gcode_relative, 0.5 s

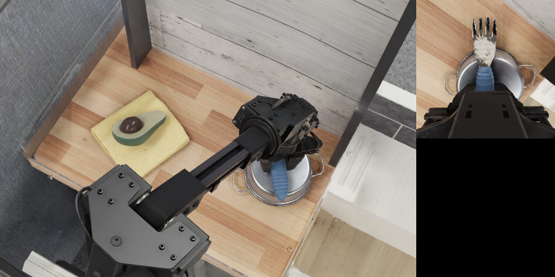R 345 -79 49, 0 0 -100, 56 -83 0, 21. Camera 31 -142 843, 35 19 -92, 48 -88 0

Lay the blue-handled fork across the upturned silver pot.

G91 G1 X1.1 Y-0.6 Z-3.0 A0.0 B0.0 C0.0 S0.0
